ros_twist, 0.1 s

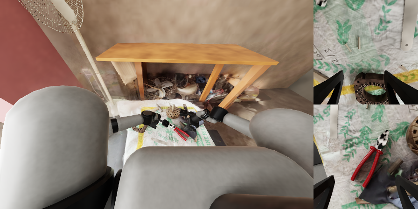R 399 -153 165, 11 40 -91, 97 -26 0, 89. L 437 68 107, 16 -7 -98, -90 41 -17, 59. Base. Camera 63 60 717, 69 -1 -72, 0 -100 1

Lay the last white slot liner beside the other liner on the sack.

right_twist: {linear: {x: 0.000, y: 0.000, z: 0.000}, angular: {x: 0.00, y: 0.00, z: 0.00}}
right_gripper: {position: 0.089}
left_twist: {linear: {x: 0.003, y: 0.006, z: 0.004}, angular: {x: 0.00, y: 0.00, z: 0.00}}
left_gripper: {position: 0.060}
cmd_vel: {linear: {x: 0.000, y: 0.000}, angular: {z: 0.00}}
